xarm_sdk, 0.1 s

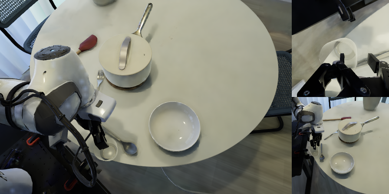R 298 -110 57, -13 -26 -96, 41 86 -29, 47. Camera 273 -321 671, 35 30 -89, 65 -76 0
arm.set_servo_cartesian([297.7, -110.4, 57.4, -162.9, -0.2, 154.8])
arm.set_gripper_position(477)

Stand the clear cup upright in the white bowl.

arm.set_servo_cartesian([298.0, -110.5, 57.1, -162.9, -0.3, 154.8])
arm.set_gripper_position(434)
